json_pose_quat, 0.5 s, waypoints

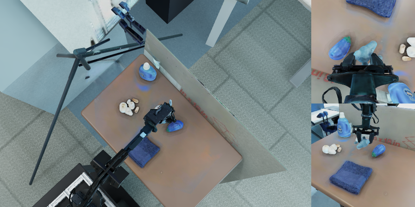R 412 34 61, -3 0 -100, -40 92 1, 31. Camera 290 -56 1185, 12 13 -98, 72 -69 0
{"arm": {"position": [0.412, 0.034, 0.061], "rotation": [0.015, 0.206, -0.978, -0.004], "gripper": 0.031}}

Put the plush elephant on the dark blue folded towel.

{"arm": {"position": [0.303, 0.002, 0.077], "rotation": [0.000, 0.126, -0.992, -0.001], "gripper": 0.000}}
